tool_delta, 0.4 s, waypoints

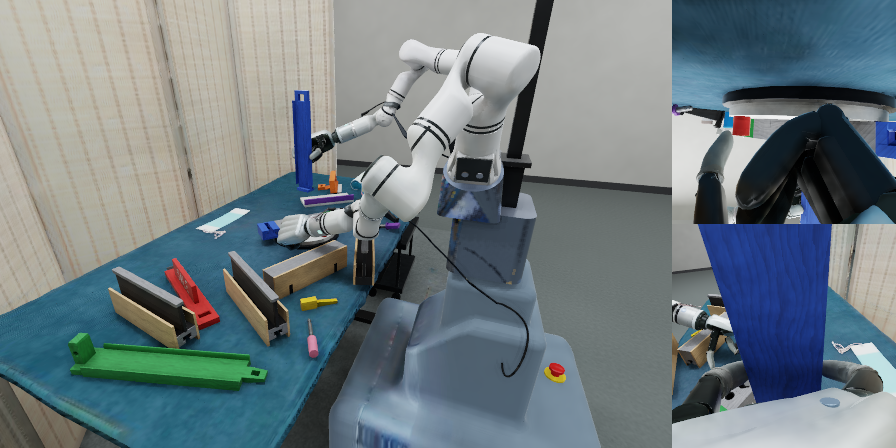R -113 266 1194, -47 30 -83, -86 8 51, 60, tips -4 85 133, -14 136 153, -15 87 76, -34 79 72, -51 80 66. L -95 442 945, 24 43 87, -97 5 24, 95, tips 6 68 144, 16 153 150, 21 87 84, 37 78 73, 54 80 67. Camera 486, 0 40 92, 100 1 0

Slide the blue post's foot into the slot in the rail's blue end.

R491503492502500500454t500499500i500500500 L500500500500500500506t500501500i500499500r500500500
